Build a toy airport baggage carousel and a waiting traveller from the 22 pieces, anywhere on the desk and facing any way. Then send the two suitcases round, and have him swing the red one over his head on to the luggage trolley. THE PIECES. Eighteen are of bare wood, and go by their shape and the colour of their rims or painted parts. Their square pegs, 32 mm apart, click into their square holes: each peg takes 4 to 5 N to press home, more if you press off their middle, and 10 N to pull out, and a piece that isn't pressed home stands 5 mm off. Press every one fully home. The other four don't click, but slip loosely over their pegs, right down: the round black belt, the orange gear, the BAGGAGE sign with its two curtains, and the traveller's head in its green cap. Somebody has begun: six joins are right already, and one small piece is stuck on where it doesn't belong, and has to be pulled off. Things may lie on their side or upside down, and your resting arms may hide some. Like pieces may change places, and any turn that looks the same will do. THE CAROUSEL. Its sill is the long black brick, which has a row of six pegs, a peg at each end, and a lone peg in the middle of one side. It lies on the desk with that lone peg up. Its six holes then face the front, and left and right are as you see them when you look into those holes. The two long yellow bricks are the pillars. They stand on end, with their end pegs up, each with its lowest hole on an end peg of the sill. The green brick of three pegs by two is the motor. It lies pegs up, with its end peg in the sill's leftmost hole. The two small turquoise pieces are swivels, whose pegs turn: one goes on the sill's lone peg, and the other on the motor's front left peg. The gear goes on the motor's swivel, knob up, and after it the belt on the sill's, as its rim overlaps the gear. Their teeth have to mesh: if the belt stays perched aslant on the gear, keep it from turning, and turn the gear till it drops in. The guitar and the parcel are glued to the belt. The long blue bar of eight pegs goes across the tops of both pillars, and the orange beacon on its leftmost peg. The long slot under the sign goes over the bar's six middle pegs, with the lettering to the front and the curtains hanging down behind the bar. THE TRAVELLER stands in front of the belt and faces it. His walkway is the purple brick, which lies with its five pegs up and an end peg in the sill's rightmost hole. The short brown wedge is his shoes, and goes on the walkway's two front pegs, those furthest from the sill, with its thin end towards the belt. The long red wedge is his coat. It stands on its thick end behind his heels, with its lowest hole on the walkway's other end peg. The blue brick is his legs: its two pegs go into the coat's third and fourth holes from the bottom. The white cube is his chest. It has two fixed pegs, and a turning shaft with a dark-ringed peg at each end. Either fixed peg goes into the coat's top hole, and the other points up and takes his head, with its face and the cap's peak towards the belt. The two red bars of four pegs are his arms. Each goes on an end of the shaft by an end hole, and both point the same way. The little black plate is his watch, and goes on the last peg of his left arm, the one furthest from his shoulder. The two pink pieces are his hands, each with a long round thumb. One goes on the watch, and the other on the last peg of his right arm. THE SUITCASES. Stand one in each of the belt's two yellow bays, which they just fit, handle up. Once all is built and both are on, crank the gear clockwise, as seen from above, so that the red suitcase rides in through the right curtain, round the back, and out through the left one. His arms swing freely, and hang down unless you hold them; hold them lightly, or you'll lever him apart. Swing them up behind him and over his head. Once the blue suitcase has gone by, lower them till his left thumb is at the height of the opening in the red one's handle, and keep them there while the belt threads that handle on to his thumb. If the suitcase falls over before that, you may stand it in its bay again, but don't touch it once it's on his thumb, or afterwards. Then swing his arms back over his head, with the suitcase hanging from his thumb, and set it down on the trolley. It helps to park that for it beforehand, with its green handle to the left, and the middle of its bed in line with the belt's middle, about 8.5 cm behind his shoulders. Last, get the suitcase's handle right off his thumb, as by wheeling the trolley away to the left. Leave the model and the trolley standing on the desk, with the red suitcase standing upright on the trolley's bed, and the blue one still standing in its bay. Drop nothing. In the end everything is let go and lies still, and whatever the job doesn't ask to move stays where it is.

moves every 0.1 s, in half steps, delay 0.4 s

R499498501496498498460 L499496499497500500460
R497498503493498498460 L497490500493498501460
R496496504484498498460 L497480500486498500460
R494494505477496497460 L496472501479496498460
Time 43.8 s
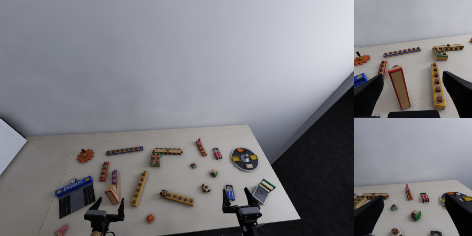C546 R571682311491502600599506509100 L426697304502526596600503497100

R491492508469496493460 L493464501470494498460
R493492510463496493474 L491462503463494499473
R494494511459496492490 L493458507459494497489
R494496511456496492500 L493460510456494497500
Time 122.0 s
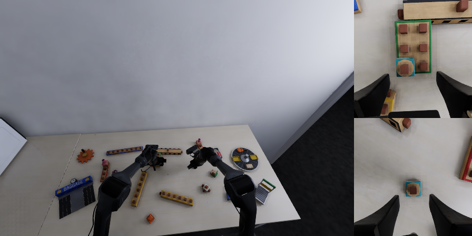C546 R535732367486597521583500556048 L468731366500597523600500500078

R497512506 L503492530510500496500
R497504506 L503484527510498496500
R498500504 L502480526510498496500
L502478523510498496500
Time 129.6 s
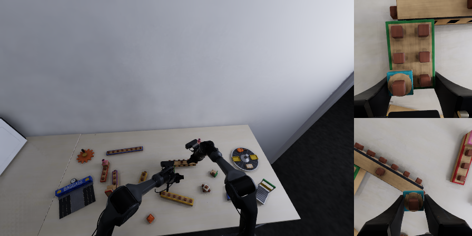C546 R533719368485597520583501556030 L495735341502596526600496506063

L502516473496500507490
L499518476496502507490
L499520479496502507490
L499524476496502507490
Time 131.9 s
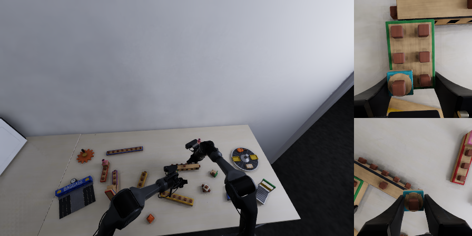C546 R533719368485597520583501556031 L500737336502596526600496507063

L495514489497504506490
L495514489497502506490
L495514489496502504490
L495514489496502504490
L495514489497504506490
L495514489497502506490
L495514489496502504490
L495516489496502504490
L495518489497504506490
L495518489497502506490
L493518487496502504490
L493518487497502506490
L493516487497502506490
L493516487497502506518
L493516487496502504518
L493516487494504505512
L491518484496502507500
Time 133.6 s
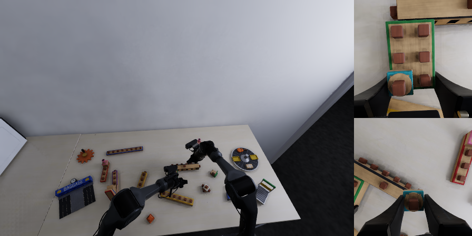C546 R533719368485597520583501556031 L500737336502596526600496507063

L491518484496502507500
L491518484494502505500
R494500497500506500490 L489504480493502507500
R487502495499510499490 L488490476494502508500
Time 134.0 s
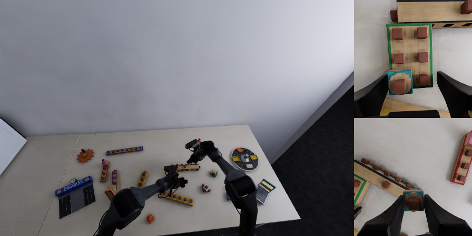C546 R533719368485597520583501556031 L500737336503596527600495507080

R479506492497518500490 L485468467491500508500
R468508489497522500490 L487452460490500507500
R458508485497530500490 L479452451480490502467
R452510484497536500490 L475462444470482498467
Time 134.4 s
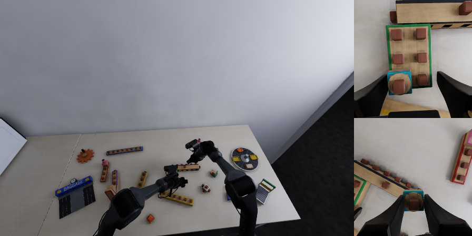C546 R534719368486597521585501553031 L500736337504596528600494506080

R448514483497540500490 L472478438462476495480
R448518483497542500490 L472488438459472492500
R452520482497540500490 L476500440458472490500
R455520482500538500490 L482510440459474489500
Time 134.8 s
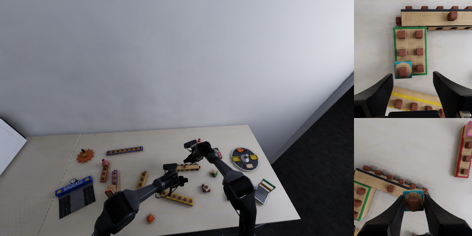C546 R529718367490597522592501539031 L500725333505597525599492511050

R464530485500530500490 L486520439458476487500
R471538489500524500490 L488524437458476487500
R480546494500514500490 L492526442457474486500
R487548498 L495524445458474485500
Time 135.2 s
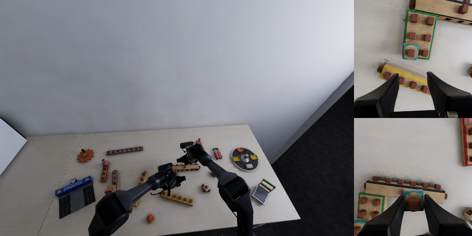C546 R521720364494597524599502517031 L497721327511599509595487528047

R493538498 L497524448458474485500
R493528498 L499522449459474483500
R493518498 L503522453462472483500
R492516497 L503522456462472483500
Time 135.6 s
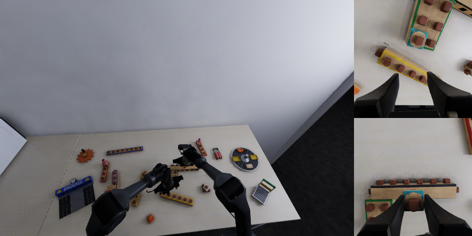C546 R518724363497597525600502505031 L497722321522597495587483546047

R492516497 L504518463464470482500
R492516497 L505516470467468482500
R493516498 L506516475467468482500
R493516498 L506514478467468482500
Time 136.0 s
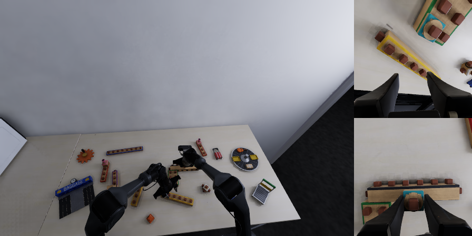C546 R518725363497597525600502505031 L498724317533593483577484562047

R493516498 L506514483468466483500
R492516497 L506516486468466483500
R492516497 L503516489469464482500
R494512497 L503518492471464484500
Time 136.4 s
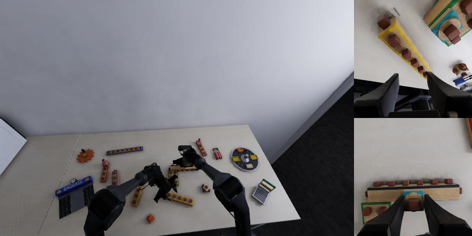C546 R518725363497597525600502505031 L499724316547586480561485578047

R496510498 L503518494472466485500
R496510498 L503518494474468486500
R497510497 L506524492475476488500
R496510498 L509528486478482491500
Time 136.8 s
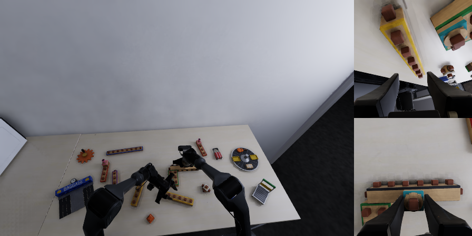C546 R518726363497597525600501505031 L500724317559579482542489590047

R494510497 L509526483483490494500
R494510497 L509526480486494497500
R496510498 L511528476487498498500
R496510498 L512530475489500500500
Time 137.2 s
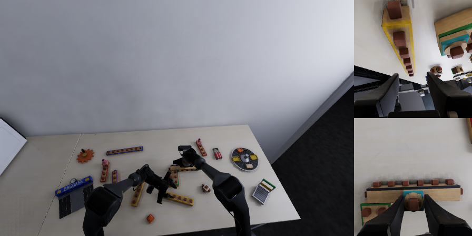C546 R518726363497597525600501505031 L501725319567573486527494596047

R496510498 L512530472489502500500
R496510498 L511526471489504500500
R494510497 L505522470489504500500
R496510498 L504518472489504500500
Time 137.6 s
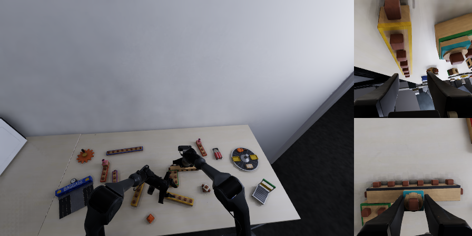C546 R518726363497597525600501505031 L502726320568572488522495597047

R497508497 L502518473489502500500
R497506497 L502518473489502500500
R497506497 L502518473489502500500
R496506498 L504518472489504500500
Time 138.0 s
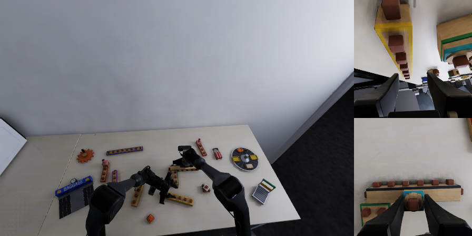C546 R518726363497597525600501505031 L503727320568572488523495597047

R496504498 L504518472489504500500
R499504499 L502514476490504498500
R499504499 L502510479490502498500
R499504499 L502510479492502500500
L502510479492502500500
L502510479492504500500
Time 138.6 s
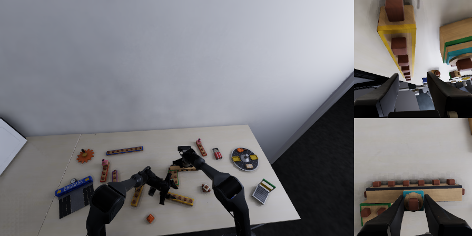C546 R518727363497597525600501506031 L503728319568572487523496597047

L502510482493504498500
L502508482493502498500
L502508482492502500500
L502510482492502500500
L502508482492502500500
L502508482493504498500
L502508482493504498500
L502508482492504500500
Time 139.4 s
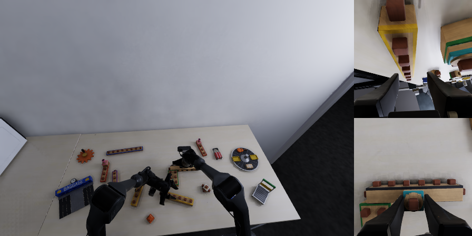C546 R518727362497597525600501506031 L503729319568572487523496597047

L502508482492502500500
L502508482492502500500
L502508482493504498500
L502508482492504500500
R501506501 L502510482492504500500
R501512501 L502508482492502500500
R503516500 L502508482493502498500
R503518500 L502508482493504498500
R503518500 L502508482493504498500
R501510501 L502508482492502500500
R500508500 L502508482492502500500
L502508482492502500500
L502508482493504498500
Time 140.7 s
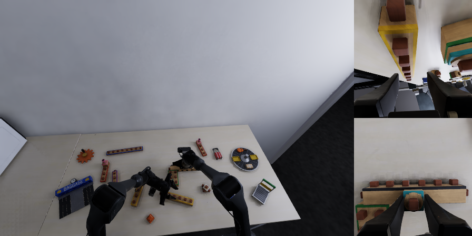C546 R518730362497597525600501506031 L504729319568572487523496597047

L502508482493504498500
L500508483493504498500
L500506483493502498500
L502506484493502498500
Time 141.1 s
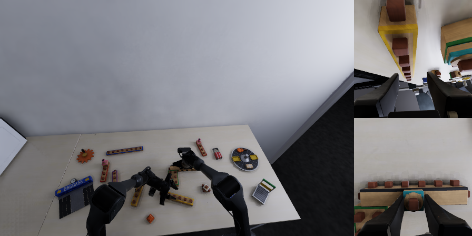C546 R518731362497597525600501506031 L503729319568572486523497597047

L502506484493502498500
L502504484493502498500
L502504484494502500500
L502504484494502500500
L500506486494502500500
L500506486494502500500
L500504486494502500500
L500504486494502500500
L502506487494502500500
L500506486494502500500
L500504486494502500500
L502504487494502500500
L500506486494502500500
L500504486496502498500
L502504487496504498500
L502506487496504498500
L502504487496502498500
L500504489
R500504500499500501490 L502504487494502500500
R500508500497502506490 L502504487494502500500
R504522493494502503490 L500504489496502498500
R509536486490502498490 L500504489
R513546479489500494490 L500504489496504498500
R516556471485502492490 L502504487494502500500
R521564464480502491490 L502504487494502500500
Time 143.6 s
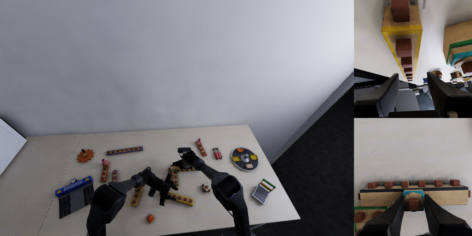C546 R518731362496597524600503505031 L504729318568572486523497597047

R524572458478502488490 L500504489496502498500
R530582450474504486490 L500504489
R533588444471504484490 L500504489
R531586446471504484490 L502504487494502500500
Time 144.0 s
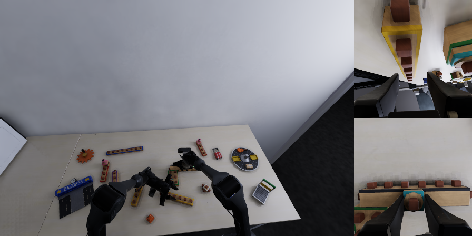C546 R518732362496597525600503506031 L504729318568572486523497597047

R531584449472504485490 L502504487494502500500
R518548472485502492490 L500504489
R504516496496500498490 L500504489
R501504501500500500490 L500504489
R501496504501500501490 L500504489
L500504489
L502504490
L502502493
hold
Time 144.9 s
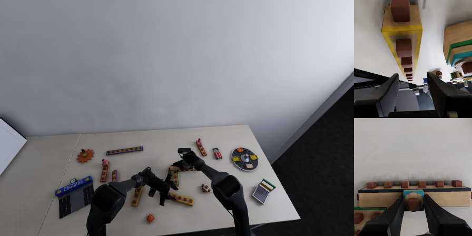C546 R518732362496597524600503506030 L504729318568572486523497597047

hold
hold
R501500501500502500517
R501500501500502500517
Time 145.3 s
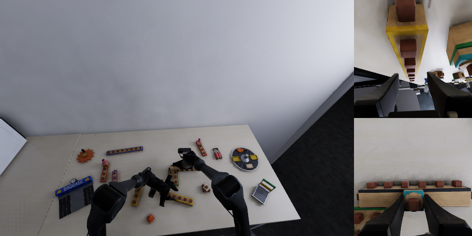C546 R518732362496597524600503506030 L504729317568572484524499597047

R501500501500500500511
hold
hold
hold
R497486494 L513514496
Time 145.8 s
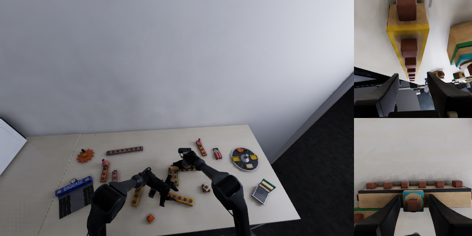C546 R518732363495597524600504505046 L504729317568572484524499597047

R498472489 L527528491
R502448484499502499500 L536534491500500497500
R506424480497506500500 L534534495
R512424486494518505512 L527526502
R516436493491530511512 L521518505
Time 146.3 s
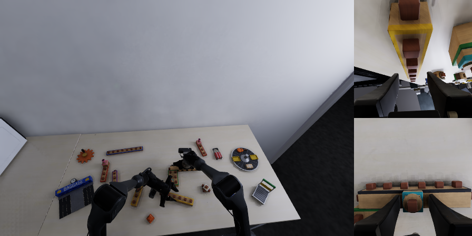C546 R518732363495597524600504505046 L505731315568571482524501597047

R524452499488538514506 L514510509
R528460504488542514500 L508504512
R527464505487542515500 L504500513
R525464504487542515500 L504498513
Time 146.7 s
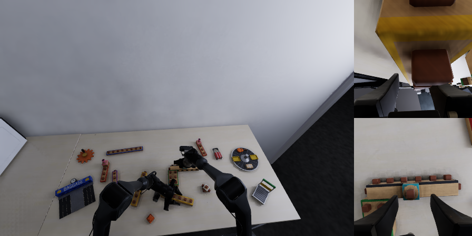C546 R520723361495597522600506498057 L510736313568570481524502597047

R523466503487542515500 L504498513506498500472
R524468502485540514500 L504498513506498500472
R523470503485540514500 L502484511504500499485
R524474502484540515500 L502470511504500499488
